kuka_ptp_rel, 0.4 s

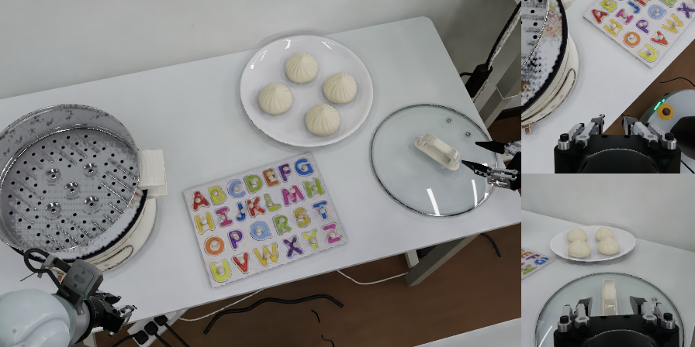R joints -54 17 -12 58 68 22 -48, 474 -524 103, 73 50 -47, 57 -82 0, 57. L joints 119 31 -51 -125 -94 27 -13, 349 220 137, 22 -22 -95, -71 -70 0, 25. Camera 118 33 1071, 40 -11 -91, -26 -96 0

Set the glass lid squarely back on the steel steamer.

R: PTP_REL {A1 7.59, A2 8.50, A3 -1.46, A4 -5.95, A5 -7.18, A6 -2.70, A7 0.95}
R: GRIP(58.3)
L: GRIP(25.2)
